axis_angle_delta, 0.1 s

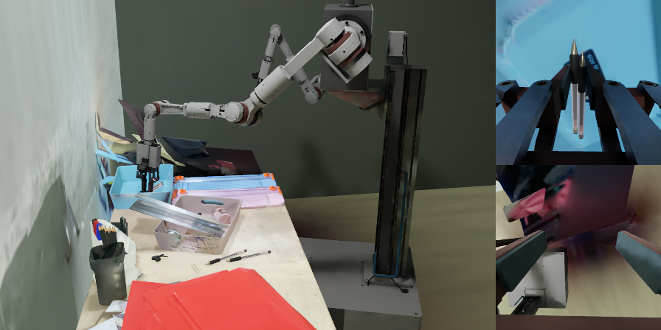R 447 -412 227, 24 0 -97, -1 -100 0, 78. L 754 257 23, 10 -2 -99, 98 -19 10, 18. Base. Camera 28 2158 857, 17 -92 -34, -98 -18 0

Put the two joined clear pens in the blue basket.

right position: 0.0 0.0 0.0
left gripper: 1.4
